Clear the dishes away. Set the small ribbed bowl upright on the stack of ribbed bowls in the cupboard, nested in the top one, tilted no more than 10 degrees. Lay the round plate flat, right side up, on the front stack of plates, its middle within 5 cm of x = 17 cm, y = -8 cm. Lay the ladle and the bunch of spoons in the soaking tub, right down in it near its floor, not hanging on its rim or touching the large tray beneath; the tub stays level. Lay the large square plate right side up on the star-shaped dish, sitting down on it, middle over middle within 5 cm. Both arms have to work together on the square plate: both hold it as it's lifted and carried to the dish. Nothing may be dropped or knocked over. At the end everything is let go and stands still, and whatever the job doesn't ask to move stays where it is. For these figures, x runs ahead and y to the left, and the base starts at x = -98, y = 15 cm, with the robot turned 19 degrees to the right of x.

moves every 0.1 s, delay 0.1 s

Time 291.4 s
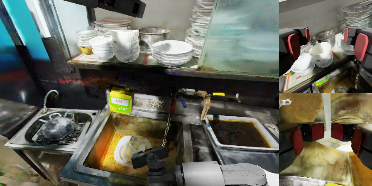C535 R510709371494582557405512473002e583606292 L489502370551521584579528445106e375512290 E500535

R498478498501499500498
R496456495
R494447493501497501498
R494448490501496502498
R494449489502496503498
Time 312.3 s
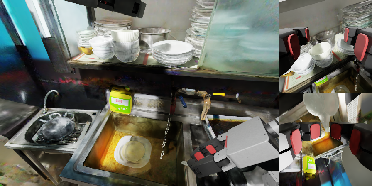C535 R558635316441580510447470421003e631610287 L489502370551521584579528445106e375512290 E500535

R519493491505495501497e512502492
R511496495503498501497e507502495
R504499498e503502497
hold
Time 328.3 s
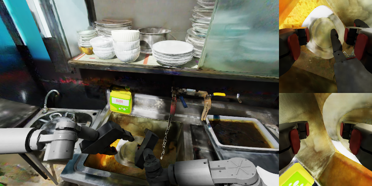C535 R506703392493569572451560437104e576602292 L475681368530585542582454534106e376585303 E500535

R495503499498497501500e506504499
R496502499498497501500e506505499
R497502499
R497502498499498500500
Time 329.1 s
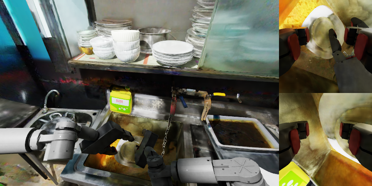C535 R503704392488572568454557432104e578602293 L475681368530585542582454534106e376585303 E500535

R498502499499499501500
R498502499499498501500
R498501499
R498501499499498500500
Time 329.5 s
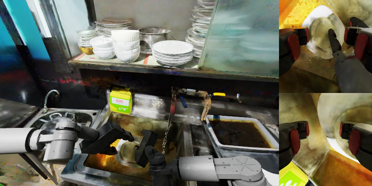C535 R503704391486573567455556430104e579602294 L475681368530585542582454534106e376585303 E500535

R497501499
R497502499499499500500e500503498
R497502499498498500500
R498502498
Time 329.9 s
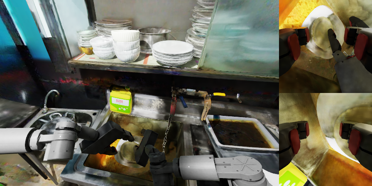C535 R502705391485573566457555429103e580602294 L475681368530585542582454534106e376585303 E500535

hold
hold
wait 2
L501506500
L502512500
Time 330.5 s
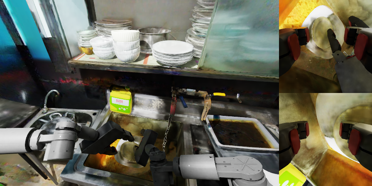C535 R501705391484574565457555428104e580602294 L475681368530585543582454534106e376586302 E500535

L502515500
L503515499
L503514499
L503514500
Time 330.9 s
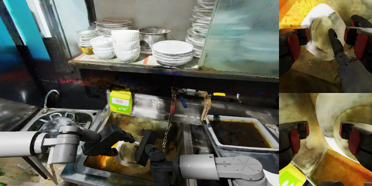C535 R501705391484574565457555428104e580602294 L477687368530585543582454533106e377589302 E500535

L502514500
L502514500501499500500
L502509499
L504508502
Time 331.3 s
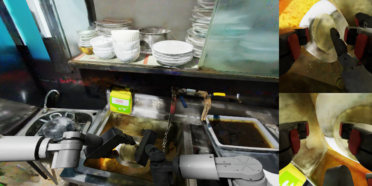C535 R501705391484574565457555428104e580602294 L477692368530585543582454534106e379592301 E500535

L505509506
L506508506
Re500505496 L505508504
Re500505496 L505508504
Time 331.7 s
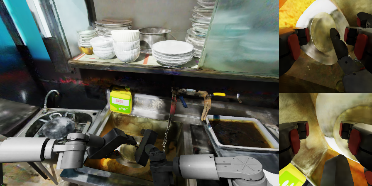C535 R501705391484574565457554428104e580602294 L479695370530585544582453534106e381593301 E500535

L504506504
L504504503
L502503502
L502502501
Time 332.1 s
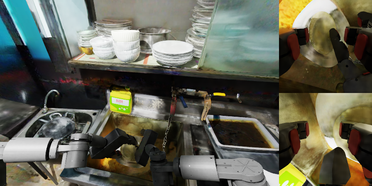C535 R501705391484574565457554428103e580603293 L481697372530585544582453534106e384594301 E500535

L504501502
L506500502
L507495503
L507491503
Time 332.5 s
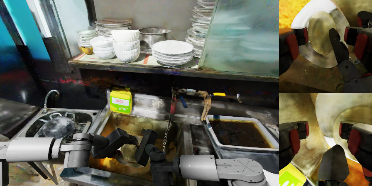C535 R502705391484574565457555428103e580603293 L482698373529585544582454534106e385594302 E500535

R500499500 L504494502500501500468
R501498500 L502498500500501500468
R502496499 L501499500500500500486
R503494499 L500500500500500500466
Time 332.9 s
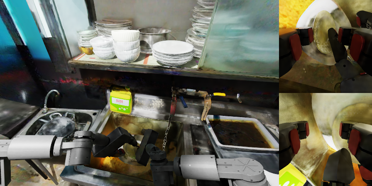C535 R503704392485574565457555428101e582603294 L482697373529585543582455534033e386592302 E500535

R505491498 L502499500500500500480
R505488497 L501500500500500500479
R503493498 L501500500500500500481
L501499500500500500491
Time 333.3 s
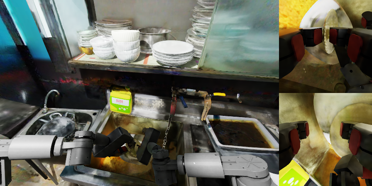C535 R504701390484574565457555428104e584602295 L483697373529585543582454534003e387592303 E500535

hold
hold
hold
R501495497 L499499500
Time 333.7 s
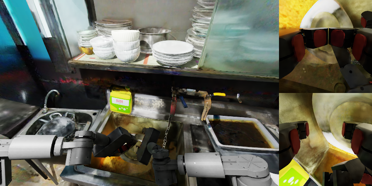C535 R504701390484574565457554428106e585602296 L483696373530585543582454534001e387592303 E500535

R503490494 L499498500
R504488493 L499498500
R505487494e508504499 L499498499
R504491496e506506497 L499498499
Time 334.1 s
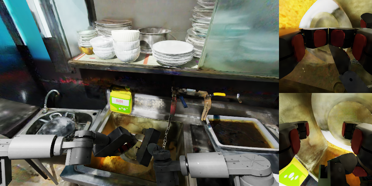C535 R504696387483574565458554427106e588602296 L484695373530585543582454534001e386592303 E500535

R505482487 L494489499
R508471477 L490479498
R509467476 L486467497
R509468479 L484461496
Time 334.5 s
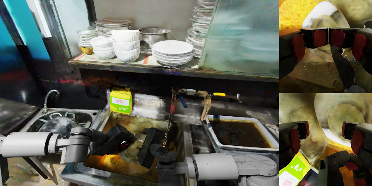C535 R506688380483575564458554427106e592603297 L481689372530585543582454534001e383589303 E500535

R505479486 L489469498
R503489494e501506496 L495482499
R502493496e500508495 L498485500
R502493496 L498486500
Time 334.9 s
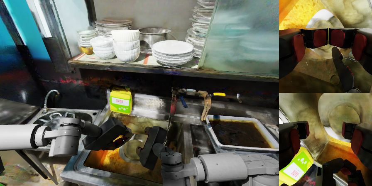C535 R508680375484574565457554427106e594603297 L478678371530585543582454534001e379583304 E500535

R501493496 L498485500
R501493496 L498485500
R502493496 L498486499
R501494497 L498489500
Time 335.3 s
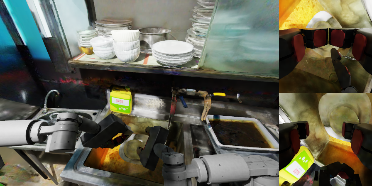C535 R509678373484574565457554427106e594604296 L477672371530585544582454534001e378580305 E500535

R500495498e498505496 L499488500
R500495499e498505496 L500486500
R500495499 L501486500
R501494499 L500486500
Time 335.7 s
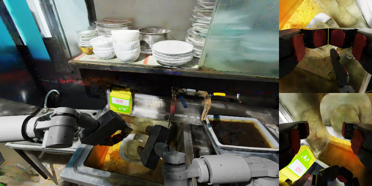C535 R509675373484574565457554428106e594605296 L477666371530585544582454534001e378577306 E500535

R501494499 L500485500
R500495499 L500485500
R501495500 L500486500
R500496499 L500489500
